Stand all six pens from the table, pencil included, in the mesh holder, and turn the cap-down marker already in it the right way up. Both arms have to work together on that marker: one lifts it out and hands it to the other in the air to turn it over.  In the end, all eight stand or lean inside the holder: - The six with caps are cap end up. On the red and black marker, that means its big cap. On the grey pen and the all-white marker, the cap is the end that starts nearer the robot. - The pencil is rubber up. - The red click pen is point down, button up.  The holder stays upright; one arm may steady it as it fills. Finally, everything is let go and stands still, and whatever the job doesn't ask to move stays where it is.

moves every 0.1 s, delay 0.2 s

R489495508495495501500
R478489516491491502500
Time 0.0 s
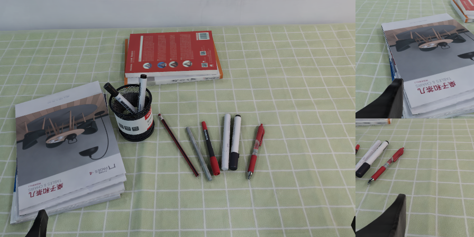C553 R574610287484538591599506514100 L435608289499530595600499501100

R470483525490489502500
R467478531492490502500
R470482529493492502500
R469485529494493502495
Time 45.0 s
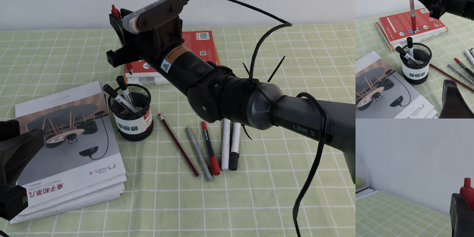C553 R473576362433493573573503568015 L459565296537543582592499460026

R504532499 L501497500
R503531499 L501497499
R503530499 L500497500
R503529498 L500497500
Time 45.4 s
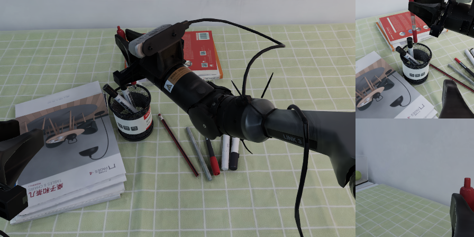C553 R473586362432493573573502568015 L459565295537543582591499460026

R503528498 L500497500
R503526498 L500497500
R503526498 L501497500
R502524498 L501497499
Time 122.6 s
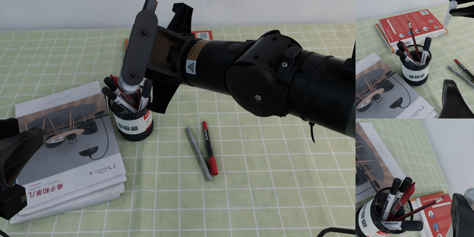C553 R483573338436540565532437571014 L459565296537543582591499460026

R497471497490506526500
R499474497490506526500
R499476497490506526500
R500478497490505525500
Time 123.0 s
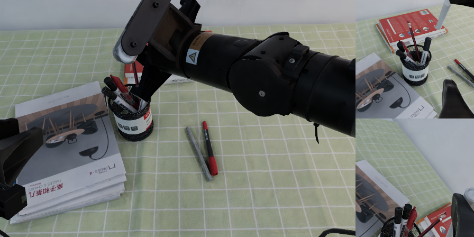C553 R481567338431529567554459573014 L459565296537543582591499460026

R501480497489505525500
R503483497489505524500
R503485497489505523500
R502490497493503516500
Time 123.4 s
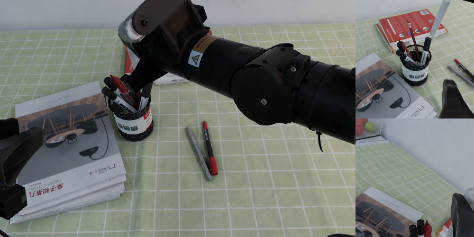C553 R482565338430522568566481573014 L459565296537543582591499460026

R500493498496502510500
R499495498499501505500
R498496498
R498499499501500501500
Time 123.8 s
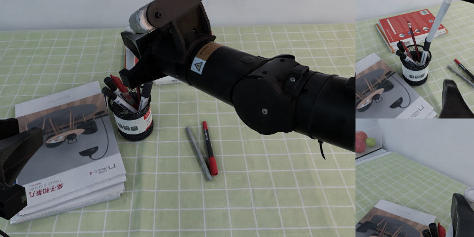C553 R482565338431520569570498571014 L459565296537543582591499460026

R498501499
R498501499
R498499499
R498495499
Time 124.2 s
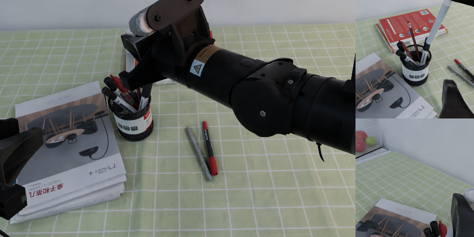C553 R482567338431521569570499571014 L459565296537543582591499460026

R498493499
R498493499
R498493499
R498492499
R498492499
R498492499
R499492499
R499492499
R498492498
R499492499
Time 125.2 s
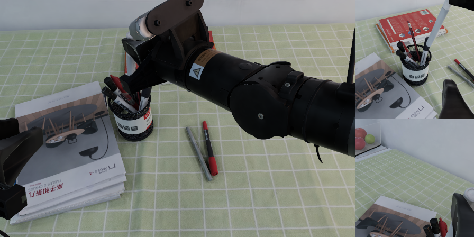C553 R482568338431521569570499571014 L459565296537543582591499460026

R499492499
R499492499
R499492499
R497502500
R496511502501499502500
R495520503
R494523504501499503500
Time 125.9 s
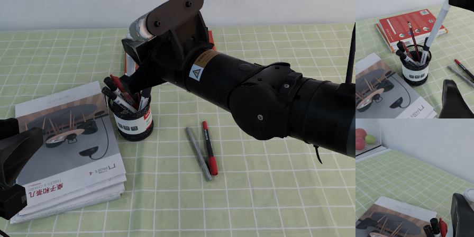C553 R481570338431521569570499571014 L459565296537543582591499460026

R494523505501499503500
R495522506502499503500
R495522507502500503500
R495522507502500502500
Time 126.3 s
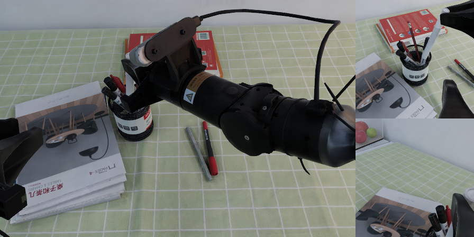C553 R480580339430522568569500572014 L459565296537543582591499460026

R495521507502500502500
R495520507503500502500
R495518507503500503500
R495517507503501503500
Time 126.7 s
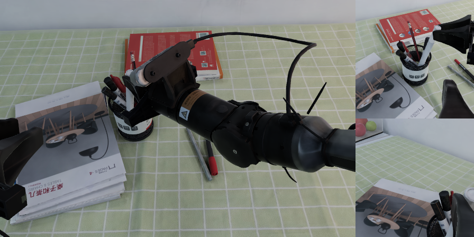C553 R478591341429522567569500572014 L459565296537543582591499460026

R496516506503500502500
R496515506502500502500
R496514506502500502500
R496513506502501502500
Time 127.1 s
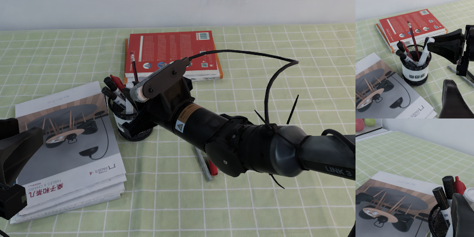C553 R476599342429522567569500572014 L459565296537543582591499460026

R496510506503501503500
R496508507503500503500
R497500505503500503500
R498493505503501503500
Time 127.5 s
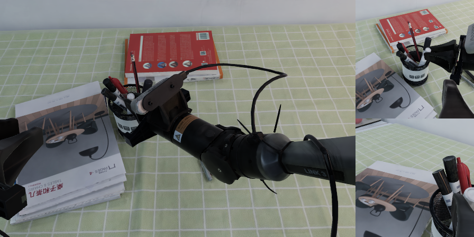C553 R475608343430523567569501572014 L459565296537543582591499460026

R498492504503500502500
R498492503503500502500
R499492503502501502514
R499492503502501502512
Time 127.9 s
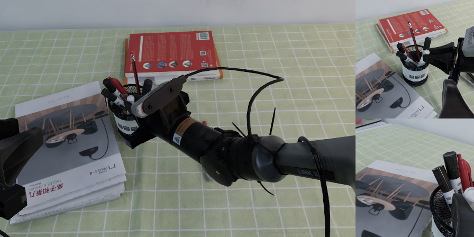C553 R475608343429522567569501572014 L459565296537543582591499460026

R499492503502500502507
R499491503502500502500
R499491503502500502500
R499491503502500502500
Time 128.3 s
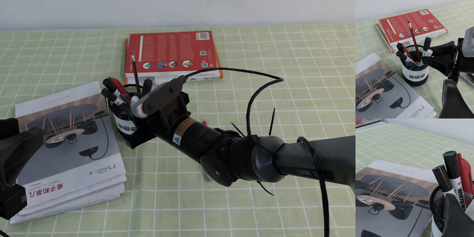C553 R475608343429522567569501572025 L459565296537543582591499460026

R504482498502500502500
R509474494502501502500
R514468489502501502500
R517466486502500502500
R517475486
R515484488
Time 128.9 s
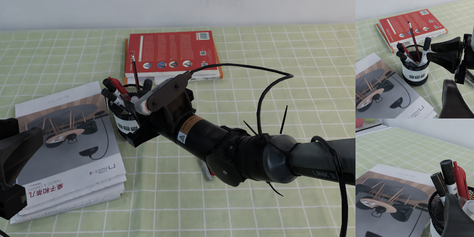C553 R478602340429521568569501572025 L459565296537543582591499460026

R512490490
R510490493
R508488494503500502500
R507487495503501502500
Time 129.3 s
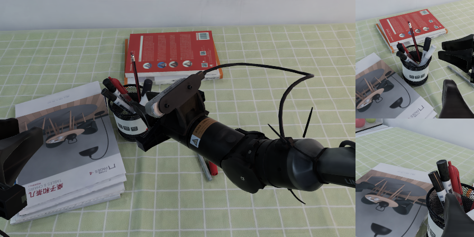C553 R482601336429522567569501572025 L459565296537543582591499460026

R507487495503501502500
R507487494503500503500
R505488496503500503500
R503488498503500503500
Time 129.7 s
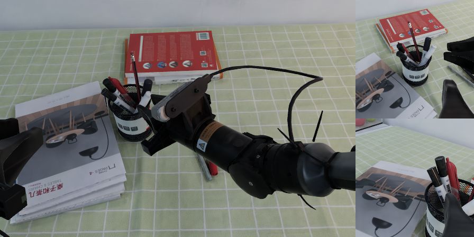C553 R484600335430522567569501572025 L459565296537543582591499460026

R501488499503500502500
R501488500503500502500
R501489500502500502500
R500490500502500502500
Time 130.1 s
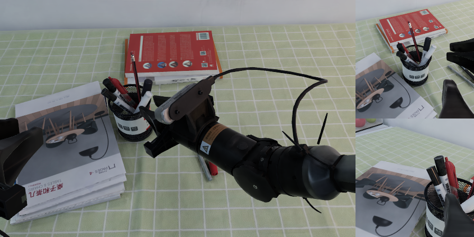C553 R485600334430522568569501572025 L459565296537543582591499460026

R500490500502500502500
R500490500502500502500
R501490500502500502500
R501490500502500502500
R500490500502500502500
R501490500502500502500
R501490500502500502500
R501490500502500502500
R500490500502500502500
R511480498500502500500 L505504503500504505500
R522471497497505498500 L510509506501507509500
R530466496495506496500 L515512509502511512500
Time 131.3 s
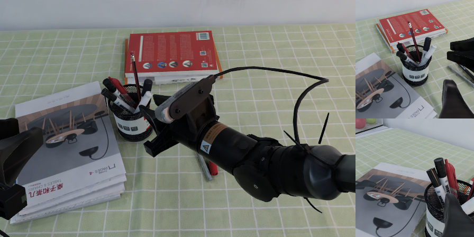C553 R485598334429521568569501572025 L459565296537543582591499459026

R523476498496505497500 L511510508501508509500
R524479498495505497500 L511513507501508510500
R528478496494505497500 L513515507500509511500
R533473495493506496500 L515517508500510513500
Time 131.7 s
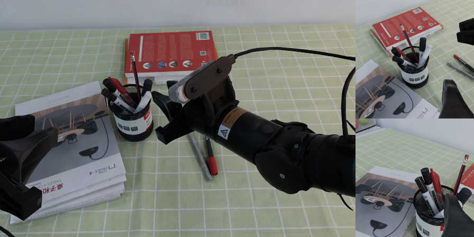C553 R493589332434527570573502568025 L463566297540545580586510451026

R524479497495504497500 L511514507500508510500
R524479497495503497500 L510514506500508510500
R526474497495503498500 L512515506500509512500
R531466496495503498500 L514517506500510513500
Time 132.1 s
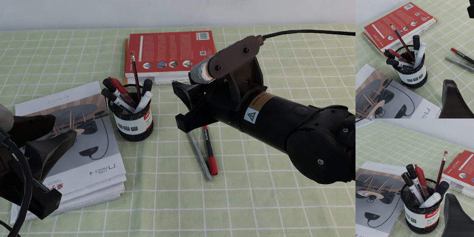C553 R502583330439535571577504564025 L466570299543549576580520443026

R521472497497502499500 L511514504500507509500
R522473497497502499500 L510512505501507510500
R526472496496502499500 L511514505500509511500
R532467494495502499500 L513517506500511514500
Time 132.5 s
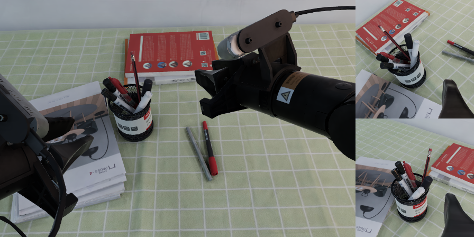C553 R510576329442541571579505561025 L470573301544553573572528436026

R521473495497501500500 L510512505500508510500
R521473494497501500500 L511509504500508509495
R525472494496501500500 L512509505501509510495
R532467493496501499500 L514511506501511512500
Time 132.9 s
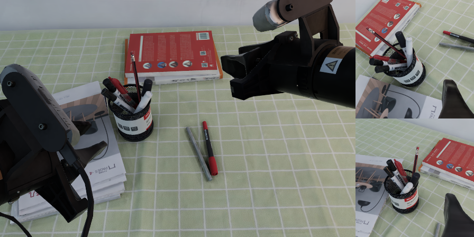C553 R519569328445546570581508559025 L473578302544559568562535430025

R521473494 L510508505501508509500
R509483496 L512510506502510512500
R501491498 L516514507502513515500
R500492499 L519518509502517518500
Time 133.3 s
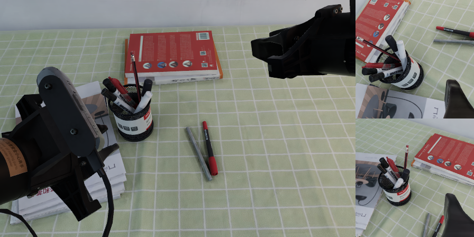C553 R527562326447550568582509557025 L477581303543564564550542424022

R499492500 L520520511502518520500
R499492500 L521520511502518520500
R499491500 L521520511502518519500
R499491500 L521521512503518519500
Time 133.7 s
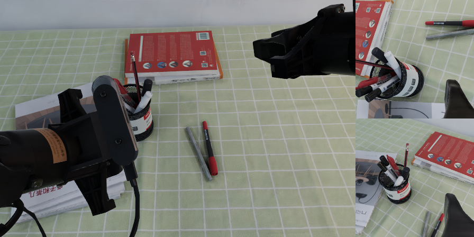C553 R527562326447550568582509557025 L483588307541572556524551418022

R499491500 L521523512503519519500
R499491500 L521524512504519519500
R499491500 L522523513504519519500
R499493500 L523523514505519518500
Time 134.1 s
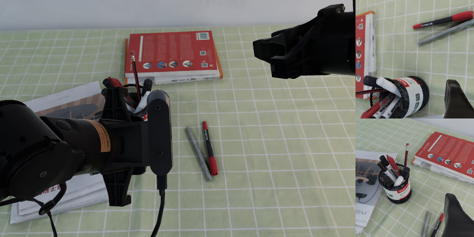C553 R527562326447550568582509557025 L489595310537578551500555417022

R500495500 L524523515505520518500
R500497499 L524524514505520518500
L524524514505520517500
L524524513505520517500
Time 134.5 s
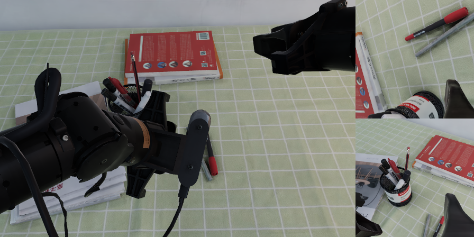C553 R527560326446549568581509558025 L498604315530583547468555423022

L525524513505520517500
L524524512505520517500
L523524511505520518500
L521523510505520518500
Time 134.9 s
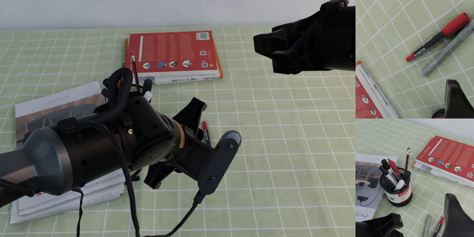C553 R527560326446549568581509558025 L506612319525586545442551436022

L520523509504520519500
L516522508503519520500
L514521507503518520500
L508514504502512515500
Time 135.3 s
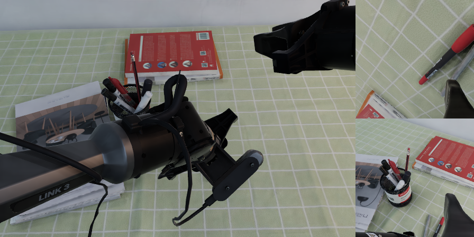C553 R527560326446549569581509558025 L513619322519588544421541453022

L505512504501512516500
L504511504501511517500
L502509503500510515500
L500509501499510517500
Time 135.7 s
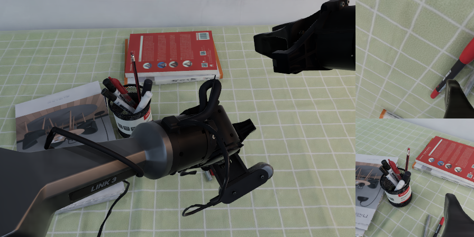C553 R527560326446549569581509558025 L517623324512589544410528466022

L499508501498511520500
L498508500498509518500
L496510499498507514500
L495511499499504510500
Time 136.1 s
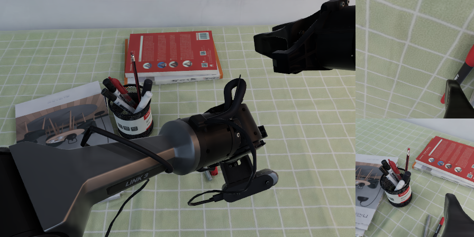C553 R527560326446549569581509558025 L519626325502591542403513477022

L495510499499503509500
L496509499499503508500
L496506498499502506500
L496503499499501504500
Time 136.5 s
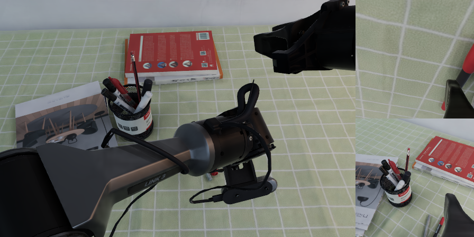C553 R527560326446549569581509558025 L519629325497591541402506480022

L496501499500501503500
L496501499500501503500
L496501499500500503500
L497501499499500503500
L497501498
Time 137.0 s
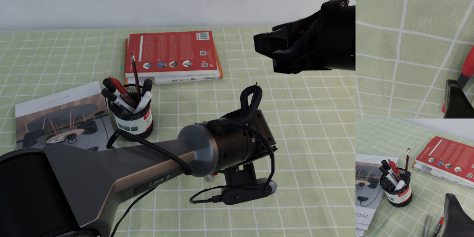C553 R527560326446549569581509558025 L518629325496591541402504481022

L496501498
L496502498
L496502498
L496502498
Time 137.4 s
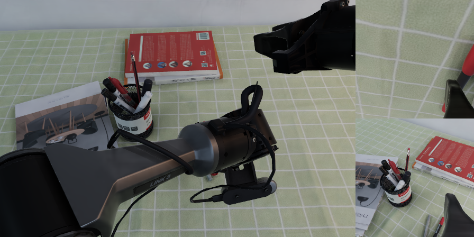C553 R527560326446549569581509558025 L518629325495591541402503481022

L497502498
L497502498
L497502498
L498501499
L498501499
L498501499
L498501498
L498501498
L498501499
L498501499
L498501498
L498501499
L498501499
L497503499500502502500
L497505498500504502500
L496507498500505502500
L495509498500506502500
